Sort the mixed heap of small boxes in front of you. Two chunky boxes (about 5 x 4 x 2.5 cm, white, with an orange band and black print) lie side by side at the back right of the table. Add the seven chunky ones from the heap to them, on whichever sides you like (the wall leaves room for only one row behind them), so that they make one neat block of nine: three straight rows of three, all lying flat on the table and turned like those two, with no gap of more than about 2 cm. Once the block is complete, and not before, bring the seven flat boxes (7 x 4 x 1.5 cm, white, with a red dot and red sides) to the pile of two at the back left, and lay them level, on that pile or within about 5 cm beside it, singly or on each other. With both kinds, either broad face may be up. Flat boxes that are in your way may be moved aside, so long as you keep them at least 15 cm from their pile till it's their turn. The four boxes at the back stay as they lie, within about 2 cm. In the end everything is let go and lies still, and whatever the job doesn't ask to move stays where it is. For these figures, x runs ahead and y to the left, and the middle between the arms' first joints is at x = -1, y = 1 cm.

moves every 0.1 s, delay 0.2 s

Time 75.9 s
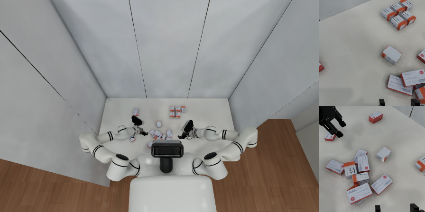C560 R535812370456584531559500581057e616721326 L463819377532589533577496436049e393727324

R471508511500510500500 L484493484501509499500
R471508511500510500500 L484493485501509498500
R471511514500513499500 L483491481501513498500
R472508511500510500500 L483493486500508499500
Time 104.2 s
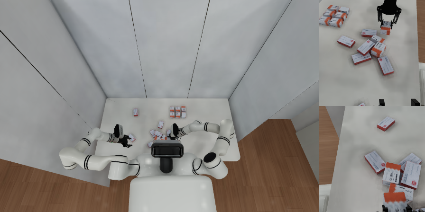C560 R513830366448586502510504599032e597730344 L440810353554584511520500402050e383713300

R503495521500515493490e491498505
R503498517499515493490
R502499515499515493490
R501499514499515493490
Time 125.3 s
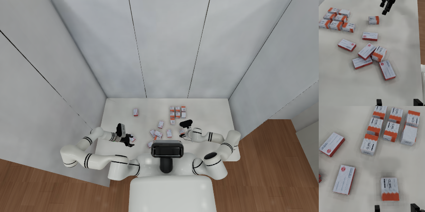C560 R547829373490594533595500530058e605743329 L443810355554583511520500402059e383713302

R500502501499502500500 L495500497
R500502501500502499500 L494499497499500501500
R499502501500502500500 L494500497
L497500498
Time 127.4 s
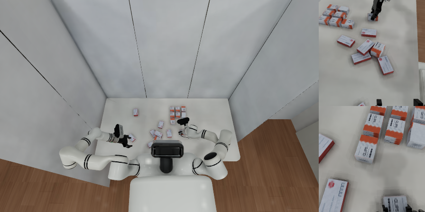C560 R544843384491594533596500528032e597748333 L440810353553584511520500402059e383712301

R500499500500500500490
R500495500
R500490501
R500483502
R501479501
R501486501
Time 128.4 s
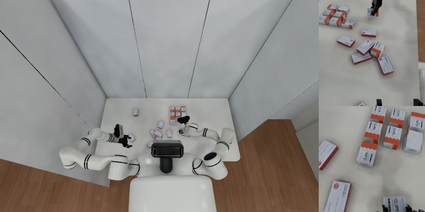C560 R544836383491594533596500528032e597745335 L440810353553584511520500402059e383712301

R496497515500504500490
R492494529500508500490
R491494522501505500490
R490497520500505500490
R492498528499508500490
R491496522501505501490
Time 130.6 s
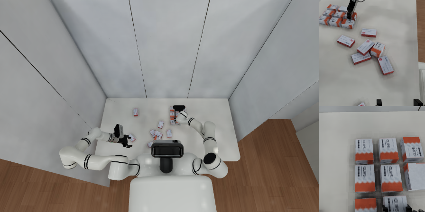C560 R538842411501594534600500498032e571745346 L440810353553584511520500402059e383712300

R500502499
hold
hold
hold
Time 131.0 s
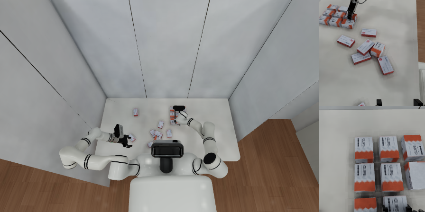C560 R537843410501594534600500499032e571746346 L440810353553584511520500402059e383712300

hold
R501501500500500500514
R501501500500500500513
R501501500500500500510
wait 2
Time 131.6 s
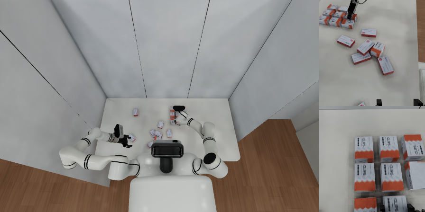C560 R538843410501594534600500499042e571746346 L440810353553584511520500402059e383712300

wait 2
R500495500
R500491500
R501488501
R501488501
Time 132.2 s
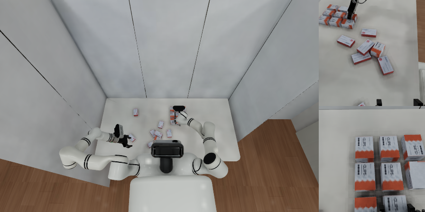C560 R537842410501594534600500499042e572745346 L440810353553584511520500402059e383712300

R496484496501494499511
R491480491501487498511
R490483486501483497508
R490486484501483496500
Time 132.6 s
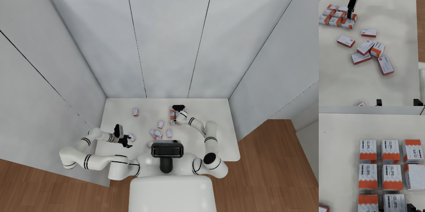C560 R535836408498594535600499509050e575743346 L440810353553584511520500402059e383712300

R487489482501483496500
R486490482501483496500
R484491479502483496500
R482492478502483497500
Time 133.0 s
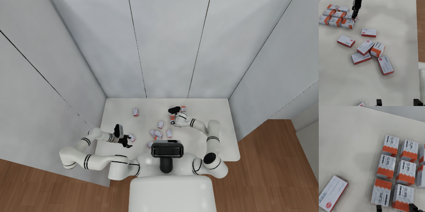C560 R529831401495594535594493533052e578741347 L440810353553584511520500402059e383712300

R479493475501483497500
R480493475501483496500
R485495483501489498500
R485495483501489498500
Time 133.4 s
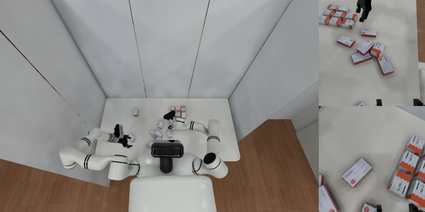C560 R521829391491593534583488555052e578740347 L440810353553584511520500402059e383712300

R482495477502486497500
R482496481501489499500
R484497482501488498500
R482496478501484497500
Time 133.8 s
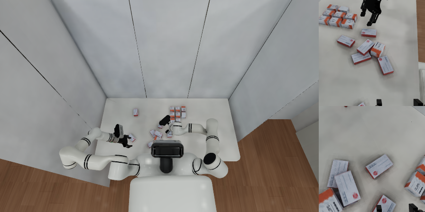C560 R514827383487593534572485567052e576739348 L440810353553584511520500402059e383712300

R476496472501482497500
R479497475501483497500
R486498485501489498500
R488498487501491498500
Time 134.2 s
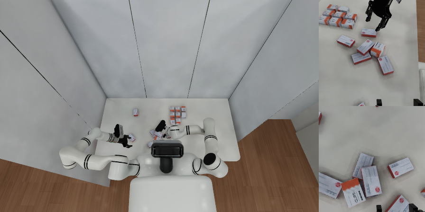C560 R506826374484593532554481582052e572739349 L440810353553584511520500402059e383712300

R488498485501489498500
R486498484501489498500
R492499491500494499500
R493499492500494499500
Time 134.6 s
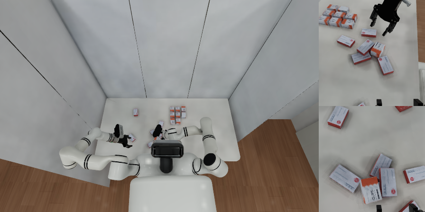C560 R502826369483594531542479588052e568738350 L440810353553584511520500402059e383712300

R494499492501494499500
R493499492501494499500e495503499
R494499494500495499500
R495499494500496499500
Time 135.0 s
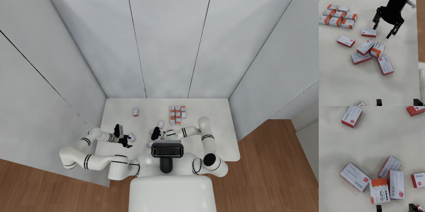C560 R499826366482594530534478591052e566738350 L440810353553584511520500402059e383712300

R495500494500496499500
R495500493500495499500
R496499496500497500500
R498499498
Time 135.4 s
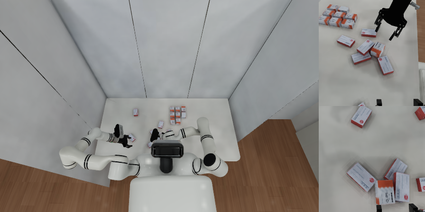C560 R497826364481594529528477593052e564738350 L440810353553584511520500402059e383712300

hold
hold
hold
R492509504
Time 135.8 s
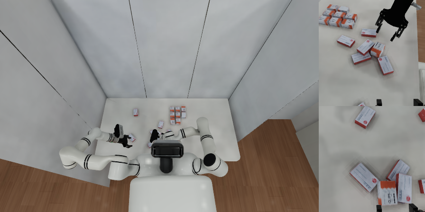C560 R497826363481594528527477593052e563739350 L440810353553584511520500402059e383712300

R484518509
R482521509
R482520506
R488518505
R491516503
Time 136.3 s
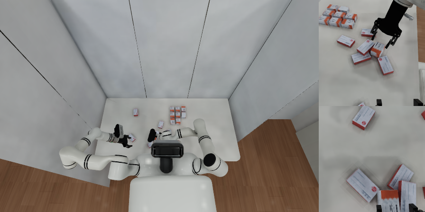C560 R491834368481594529528477593052e558741348 L440810353553584511520500402059e383712300

R495511503e490498500
R497508501e492495501
R497502501500500499469
R500500501500500499469
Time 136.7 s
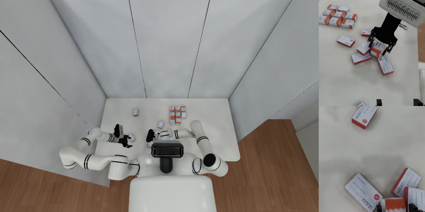C560 R489839368480594528527478594052e555742348 L440810353553584511520500402059e383712300

R499500499499499500478
R500500500500500500488
R500500501500501500488
R500500501500500500488
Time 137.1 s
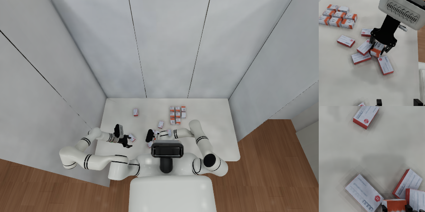C560 R489839368481594528527478594034e554741348 L440810353553584511520500402059e383712300

R500495500
R500489501
R500483501
R500479501
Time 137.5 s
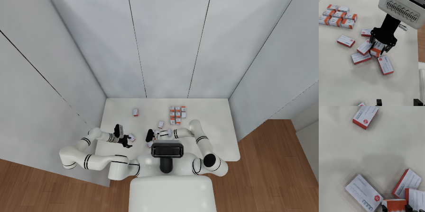C560 R489837368481594528527478594034e554740349 L440810353553584511520500402059e383712300

R500487502
R501495503
hold
hold
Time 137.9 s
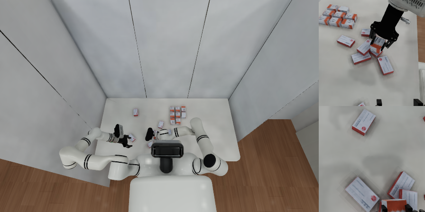C560 R488832368481594528527478594034e555738350 L440810353553584511520500402059e383712300

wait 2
R512497509500508501490
R524495517499516501490
R522497517500512500490
R521497516499511500490
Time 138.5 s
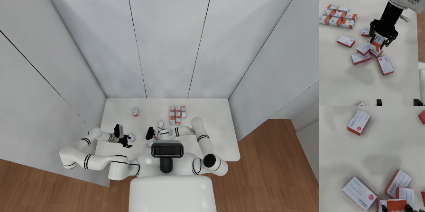C560 R493831372483594529537479590034e557737350 L440810353553584511520500402059e383712300

R525497517499515501490
R524497517500513501490
R523499516499512501490
R526499519499515501490
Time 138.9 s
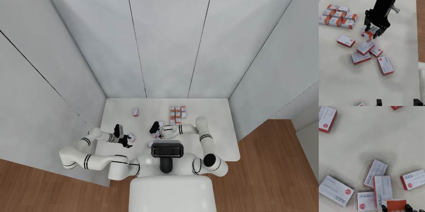C560 R502829378488594531552479583034e563737351 L440810353553584511520500402059e383712300

R525499518500513500490
R525500517499513501490
R527500520499515502490
R526501519499514501490
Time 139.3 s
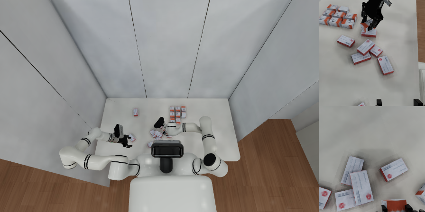C560 R511829384491594532567482572034e569737351 L440810353553584511520500402059e383712300

R525501517499514501490
R528501519499516501490
R524501517499513500490
R524501516499511500490
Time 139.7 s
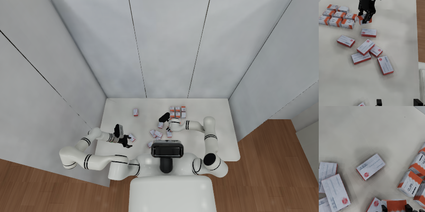C560 R522829392497595532581484557034e573736350 L440810353553584511520500402059e383712300

R526501518499512501490
R532501522500514501490
R530502521499516501490
R531503521499517501490
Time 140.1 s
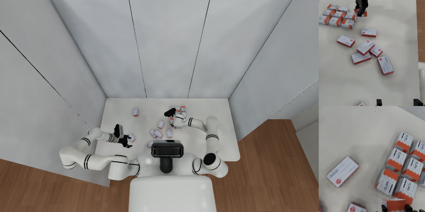C560 R534829400502595531590485540034e577736350 L440810353553584511520500402059e383712300

R522503515499512501490
R520504513499514501490
R521506515499518502490
R522511517499518502490
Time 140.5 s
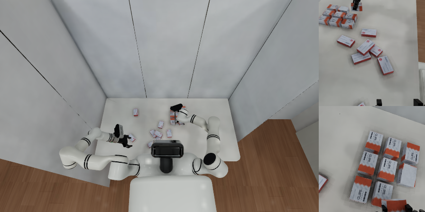C560 R543830405507595529596486523034e577736350 L440810353553584511520500402059e383712300

R516514513499515502490
R512513509499512501490
R504507504500506501490
R499508501
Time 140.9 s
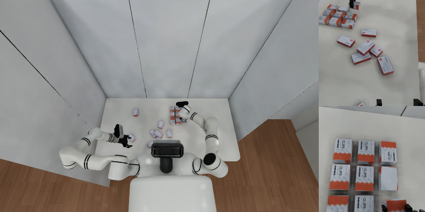C560 R552834411511596526599488500034e574737350 L440810353553584511520500402059e383712300

R498512500
R501514498
R500511498
R501510499
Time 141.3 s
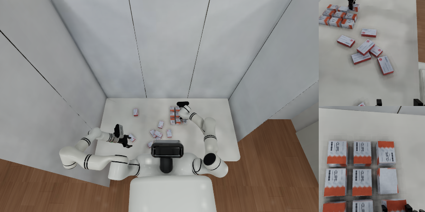C560 R551838412511596527599489499034e571739350 L440810353553584511520500402059e383712300

R501509499
R500508499
R500508499
R500507499
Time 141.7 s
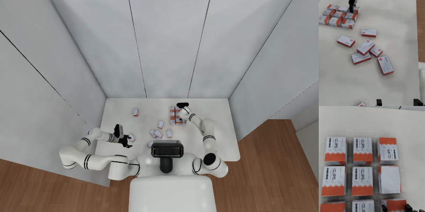C560 R551841412511596526599489499034e569740349 L440810353553584511520500402059e383712300

R499504499
hold
hold
hold
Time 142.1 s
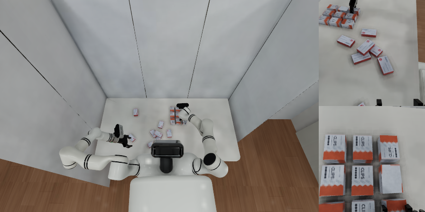C560 R551842411511596526599489499034e568741349 L440810353553584511520500402059e383712300

R500501500500500500517
R500501500500500500517
R500501499500500500514
hold
hold
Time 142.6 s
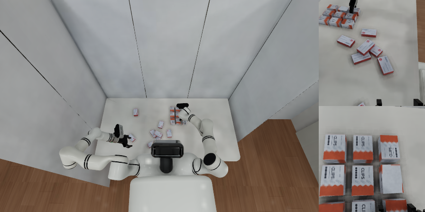C560 R551842411511596526599489499048e568741349 L440810353553584511520500402059e383712300

hold
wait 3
R500495500
R500490500
R501488501
